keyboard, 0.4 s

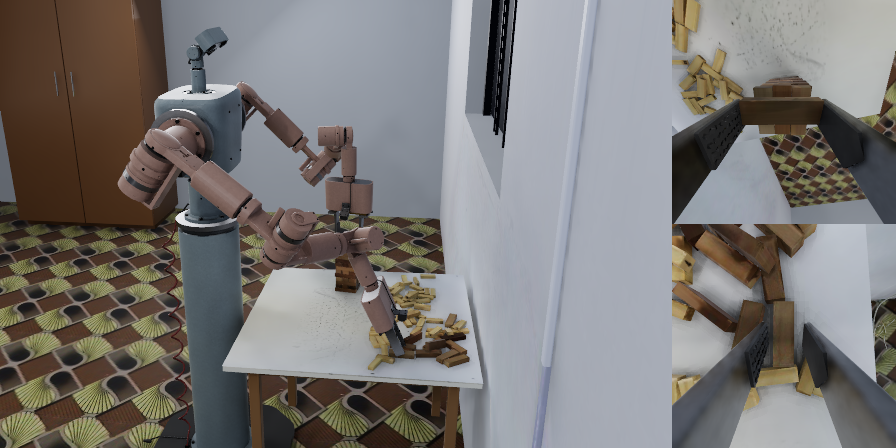R 170 917 1549, 41 91 -8, -17 -1 -99, 33. L 41 754 1956, 1 100 1, -94 0 34, 68. Camera 946, 0 34 94, 100 0 0

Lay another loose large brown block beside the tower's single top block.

R> d4 f11 s1 x20 L> a1 f18 s1 x11
